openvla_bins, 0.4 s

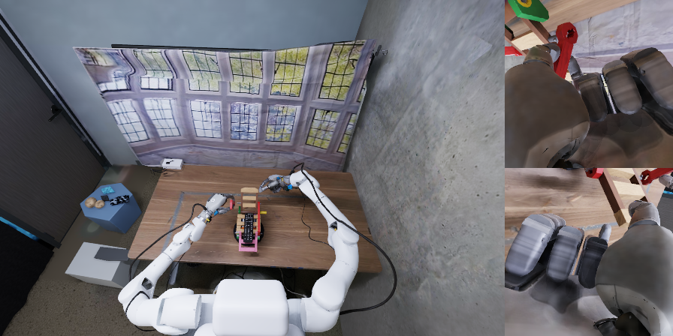R 49 133 1268, -72 68 10, -2 13 -99, 35, tips -55 -146 233, -51 -188 233, -23 -147 130, -4 -151 127, 16 -156 123. L -108 203 1252, 51 17 84, 0 -98 20, 13, tips -64 155 220, -64 176 221, -30 149 127, -9 149 125, 11 154 120. Camera 1293, 1 -65 -76

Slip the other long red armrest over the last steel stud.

127 130 129 127 128 128 100 128 128 128 128 128 128 128 128 128 128 128 128 128 128 128 128 128 128 128 128 128 0 128 128 128 128 128 128 128 128 128 128 128 128 128 128 128
